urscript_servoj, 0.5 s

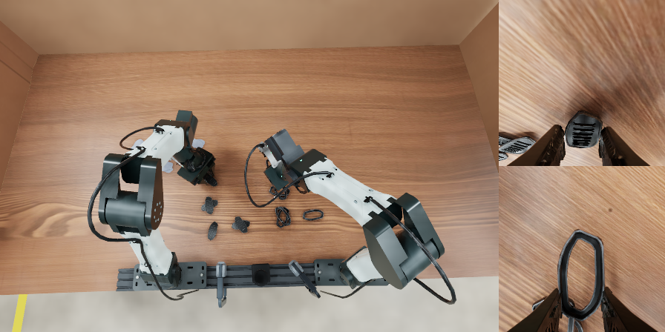R joints 35 94 55 -32 0 -2, 288 -58 56, 27 20 -94, 58 -81 0, 30. L joints -9 113 67 -55 20 -59, 284 155 22, -22 -29 -93, 81 -59 0, 22. Camera 19 0 903, 32 3 -95, -2 -100 -4
servoj([0.6076, 1.6476, 0.9525, -0.5503, 0.0064, -0.0356]) # right
rq_move(173) # right
servoj([-0.1484, 1.9791, 1.1709, -0.9562, 0.3488, -1.0351]) # left
rq_move(197) # left

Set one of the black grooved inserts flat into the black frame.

servoj([0.6454, 1.9991, 1.2657, -0.4938, 0.0240, 0.0169]) # right
rq_move(189) # right
servoj([-0.1465, 1.9789, 1.1745, -0.9563, 0.3488, -1.0351]) # left
rq_move(208) # left
